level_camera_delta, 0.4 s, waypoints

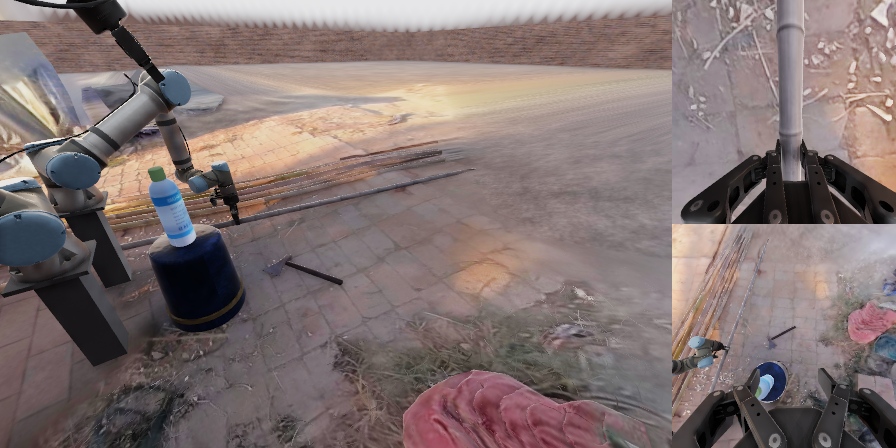R -400 58 720, 40 88 26, 53 1 -85, 88. L -519 766 1271, 6 100 2, -33 0 94, 27. Camera 848, 0 52 85, 100 0 0

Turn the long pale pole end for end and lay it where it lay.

R500500500500500500501 L651494555500500500473
